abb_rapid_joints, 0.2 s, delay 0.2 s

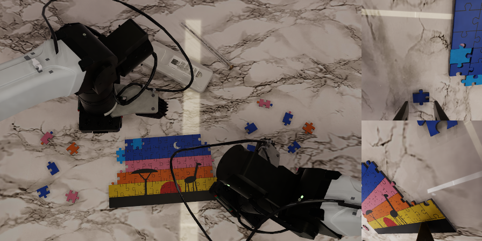R joints 65 95 42 -9 -2 100, 152 -83 17, 19 44 -88, -54 -70 -47, 0. L joints -45 123 91 -60 2 43, 278 120 22, -4 0 -100, -100 -5 4, 29. Camera -2 -4 859, 32 -1 -95, 2 -100 2
T_ROB_R: MoveAbsJ [64.6,94.5,41.7,-8.5,-1.6,100.0], vmax, fine, tool0;
T_ROB_R: g_MoveTo 0.0;
T_ROB_L: MoveAbsJ [-45.1,123.5,91.1,-60.1,2.1,42.7], vmax, fine, tool0;
T_ROB_L: g_MoveTo 29.1;

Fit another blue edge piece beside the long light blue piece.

T_ROB_R: MoveAbsJ [64.0,95.1,41.9,-10.4,-0.2,100.3], vmax, fine, tool0;
T_ROB_L: MoveAbsJ [-45.2,124.1,90.6,-59.1,2.3,42.7], vmax, fine, tool0;
T_ROB_L: g_MoveTo 29.6;
